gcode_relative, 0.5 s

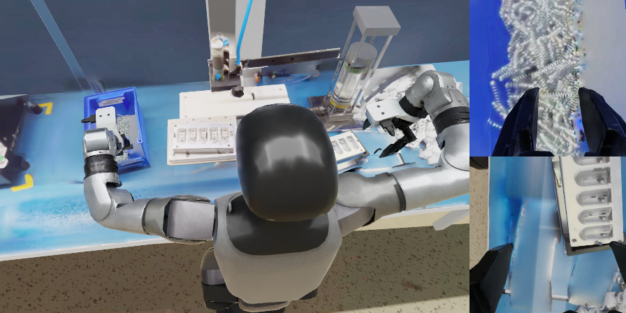R 214 -287 154, -6 30 -95, 99 16 -1, 81. L 317 363 47, 56 7 -82, 12 -99 0, 31. Camera -185 74 740, 54 -3 -84, -6 -100 0

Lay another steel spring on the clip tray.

T1 G91 G1 X0.0 Y0.0 Z0.0 A0.0 B0.0 C0.0 S81.4
T2 G91 G1 X-1.1 Y0.4 Z-1.5 A0.1 B0.2 C0.0 S20.7
